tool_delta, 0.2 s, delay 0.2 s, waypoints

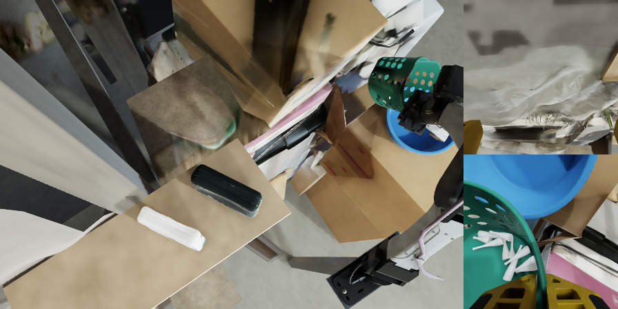R 459 985 362, 1 94 33, -50 29 -82, 4. L -339 668 -225, -46 54 70, 84 0 55, 94. Camera 859, 0 97 25, 100 0 0

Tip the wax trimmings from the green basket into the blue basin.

R520504522504471508496 L500500500500500500500
